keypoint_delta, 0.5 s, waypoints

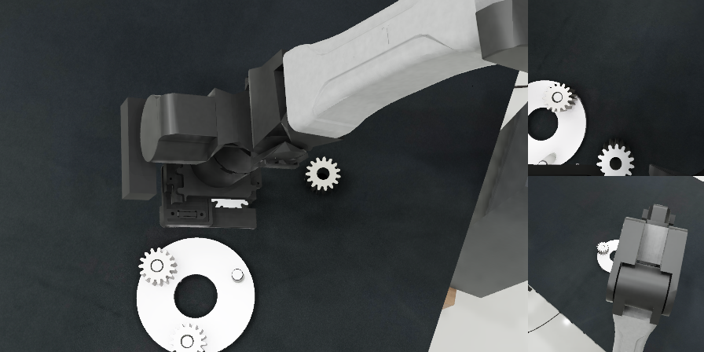R -44 840 211, -42 91 -2, -6 0 100, 74. Camera 916, 0 97 25, 100 0 0

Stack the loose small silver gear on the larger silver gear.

R554451504504500499504501499
